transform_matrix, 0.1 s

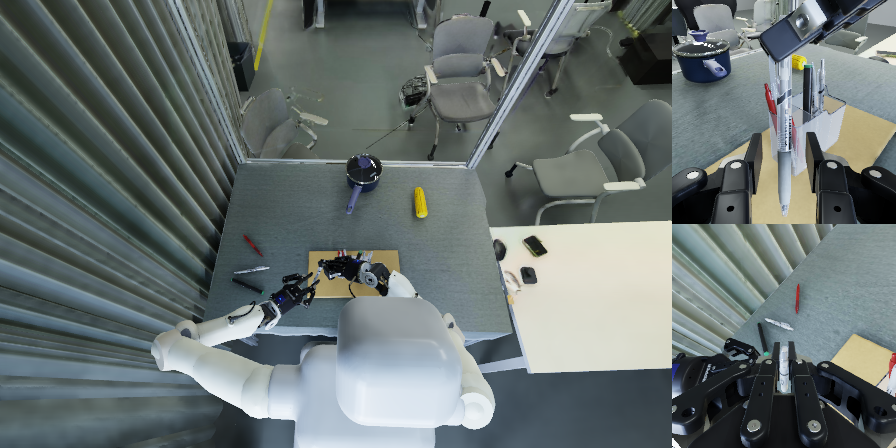R 389 120 236, 33 82 -46, 67 -55 -50, 11. L 353 154 178, 68 -69 -25, -71 -70 0, 34. Camera 2 47 1259, 47 3 -88, 3 -100 -2
right matrix: 0.664 0.669 0.334 0.389 0.141 -0.551 0.823 0.120 0.734 -0.499 -0.460 0.236; gripper: 0.011
left matrix: 0.179 -0.711 0.681 0.353 -0.180 -0.704 -0.687 0.154 0.967 0.001 -0.254 0.178; gripper: 0.034

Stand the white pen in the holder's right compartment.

right matrix: 0.645 0.681 0.345 0.394 0.160 -0.563 0.811 0.106 0.747 -0.468 -0.472 0.244; gripper: 0.000
left matrix: 0.213 -0.671 0.710 0.344 -0.170 -0.741 -0.649 0.168 0.962 0.018 -0.272 0.180; gripper: 0.035
